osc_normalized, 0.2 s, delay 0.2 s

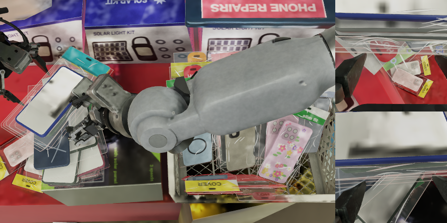R 455 190 427, 46 53 -71, 76 -65 1, 88. L 531 280 430, -24 -27 -93, -76 65 0, 88. Camera 117 62 1123, 39 -8 -92, -21 -98 0

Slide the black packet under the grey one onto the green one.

[-0.009, -0.019, -0.008, 0.000, 0.000, 0.000, -1.00, 0.023, 0.019, -0.011, 0.007, -0.003, 0.003, -1.00]
